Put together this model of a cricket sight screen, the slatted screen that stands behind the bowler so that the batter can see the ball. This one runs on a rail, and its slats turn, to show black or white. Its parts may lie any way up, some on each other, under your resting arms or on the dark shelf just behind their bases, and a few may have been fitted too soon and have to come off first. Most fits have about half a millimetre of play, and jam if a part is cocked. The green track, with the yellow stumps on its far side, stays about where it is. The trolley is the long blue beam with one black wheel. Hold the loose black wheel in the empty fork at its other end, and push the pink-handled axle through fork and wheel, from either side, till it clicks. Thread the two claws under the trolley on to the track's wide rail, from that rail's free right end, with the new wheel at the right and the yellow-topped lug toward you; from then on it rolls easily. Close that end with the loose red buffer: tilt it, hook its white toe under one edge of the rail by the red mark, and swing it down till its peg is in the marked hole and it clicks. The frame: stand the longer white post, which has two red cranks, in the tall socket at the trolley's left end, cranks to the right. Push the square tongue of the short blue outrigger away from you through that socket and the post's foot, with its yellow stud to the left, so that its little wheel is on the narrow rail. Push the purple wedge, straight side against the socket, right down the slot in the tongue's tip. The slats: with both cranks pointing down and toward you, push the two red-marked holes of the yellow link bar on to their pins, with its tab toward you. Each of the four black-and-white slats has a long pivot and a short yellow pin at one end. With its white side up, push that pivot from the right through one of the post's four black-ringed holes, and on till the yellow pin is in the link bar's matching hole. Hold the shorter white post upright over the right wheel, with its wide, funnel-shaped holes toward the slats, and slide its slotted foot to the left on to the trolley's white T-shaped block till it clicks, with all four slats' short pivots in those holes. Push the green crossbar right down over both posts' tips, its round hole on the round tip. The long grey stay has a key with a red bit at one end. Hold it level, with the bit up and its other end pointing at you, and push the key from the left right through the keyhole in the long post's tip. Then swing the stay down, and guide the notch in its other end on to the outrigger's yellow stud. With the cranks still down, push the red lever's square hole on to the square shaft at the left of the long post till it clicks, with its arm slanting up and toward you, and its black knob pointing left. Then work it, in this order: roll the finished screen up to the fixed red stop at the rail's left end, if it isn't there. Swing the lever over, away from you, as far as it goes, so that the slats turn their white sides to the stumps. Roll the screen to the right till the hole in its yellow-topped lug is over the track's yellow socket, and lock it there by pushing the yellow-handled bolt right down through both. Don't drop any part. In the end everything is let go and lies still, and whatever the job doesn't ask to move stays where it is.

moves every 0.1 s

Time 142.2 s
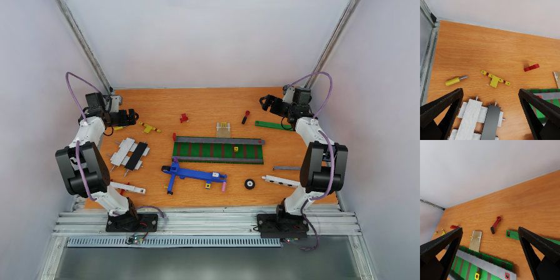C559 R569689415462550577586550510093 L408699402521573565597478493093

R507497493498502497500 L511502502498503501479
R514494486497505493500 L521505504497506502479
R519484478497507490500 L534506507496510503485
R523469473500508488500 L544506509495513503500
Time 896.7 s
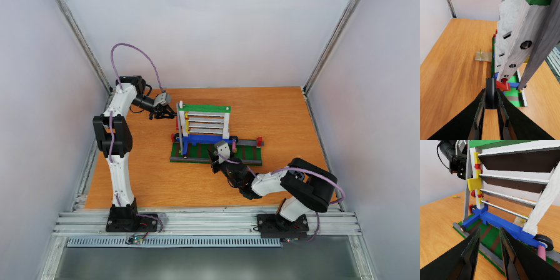C559 R503702363448520583584500553031 L461694400582556494497494400016

L506517510504503499500
L506516510504503499500
L506516510504503499500
L507516510504503499500
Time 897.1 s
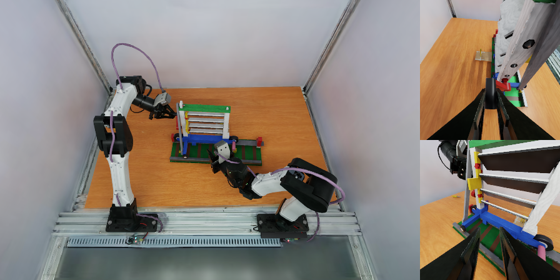C559 R503702363448520583584500553031 L461695401583556494497493400017

L506515509505503499500
L504513507505502500500
L502510506505502501500
L502509505504502501500
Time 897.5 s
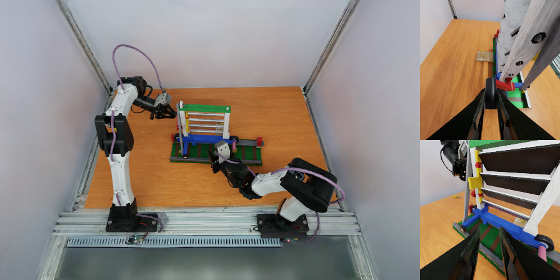C559 R503702363448520583584500553031 L461696402583555495497495400017

L502508503504502501500
L502506502503501501500
L502503500
L502499498
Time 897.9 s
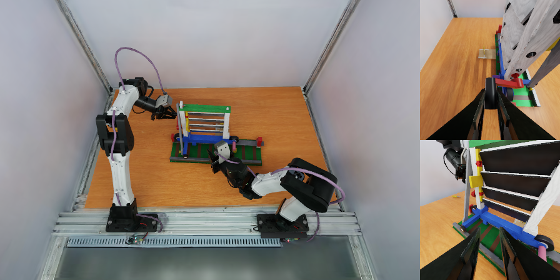C559 R503702363448520583584500553031 L461700404582557496496500400017

L502494495
L501493494496500498500
L501492494496499498500
L501492494496499498500
L501492494496499498500
L501492494496499498500
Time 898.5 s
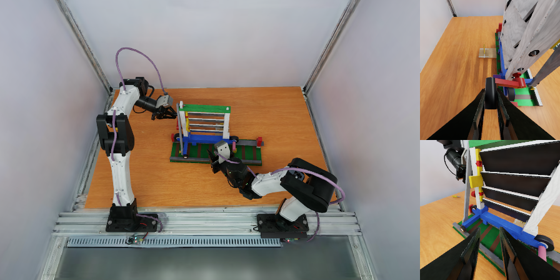C559 R503702363448520583584500553031 L461700405581558497495501400017

L501492495496499498500
L501492495497499498500
L501492496497499498500
L501493497
